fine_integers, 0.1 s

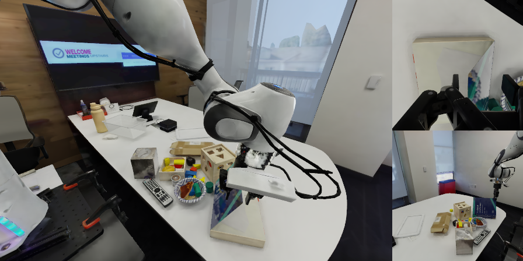R 447 -420 199, 0 13 -99, -45 89 11, 57. Camera 112 -532 592, 70 57 -43, 63 -78 -1
44749,-41995,19889,-7104,30238,1927,5656

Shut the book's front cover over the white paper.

48380,-43663,14175,-7005,29597,3751,6374
